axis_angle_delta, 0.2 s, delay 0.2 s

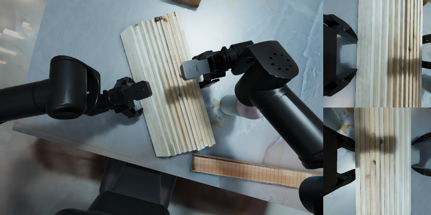R 484 -96 21, -13 21 -97, 86 51 -1, 62. L 346 93 -1, 19 -29 -94, -84 -54 0, 94. Camera 349 9 688, -3 -2 -100, 27 -96 2

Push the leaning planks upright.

right position: -3.2 5.0 0.0; rotation: -0.08 -0.06 1.00 1.1; gripper: 6.1
left position: -0.3 0.6 -0.1; rotation: 0.27 0.02 0.96 0.1
